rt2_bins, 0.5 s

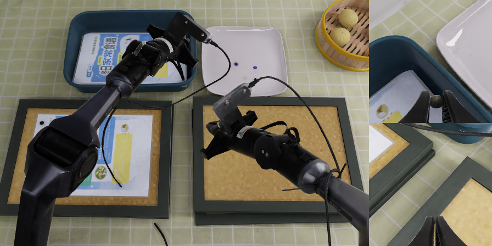R 333 -62 118, 50 46 -73, 67 -74 -1, 0. L 574 9 119, 69 -34 -64, -59 -78 -22, 9. Camera 3 -7 866, 41 1 -91, 2 -100 0

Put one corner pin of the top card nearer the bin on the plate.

0 128 128 128 128 128 128 255 126 81 115 126 116 108 255
